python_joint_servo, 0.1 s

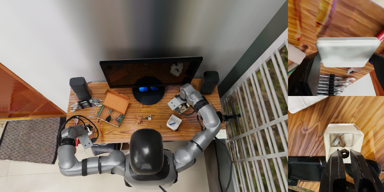R joints -90 -64 84 16 9 -5 78, 314 -196 95, -2 -1 -100, 86 51 -2, 11. L joints -76 115 -88 -4 46 -50 -24, 193 343 61, 21 9 -97, -42 91 -1, 64. Camera -45 11 1092, 39 0 -92, -4 -100 -2
right.servo_j([-1.563, -1.124, 1.461, 0.280, 0.154, -0.088, 1.355])
right.gripper.move(0.011)
left.servo_j([-1.319, 2.002, -1.529, -0.071, 0.807, -0.873, -0.427])
left.gripper.move(0.064)

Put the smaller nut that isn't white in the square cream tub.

right.servo_j([-1.503, -1.094, 1.472, 0.424, 0.127, -0.208, 1.288])
right.gripper.move(0.000)
left.gripper.move(0.023)
